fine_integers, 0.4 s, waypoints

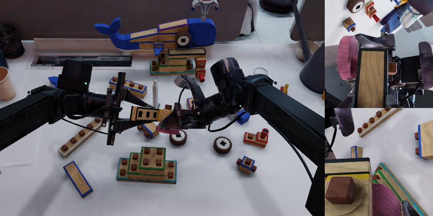R 421 -21 145, 2 81 -58, 50 -51 -70, 61. L 423 35 186, 7 -95 -31, 75 -16 65, 31. Camera 6 2 707, 64 0 -77, 1 -100 1
42089,-2053,14489,-21373,-5666,-3182,6084,42328,3485,18608,17287,8311,-5090,3123

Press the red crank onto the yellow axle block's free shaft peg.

42208,-2252,14633,-21384,-5655,-3186,7346,42361,3428,18596,17287,8328,-5049,1808
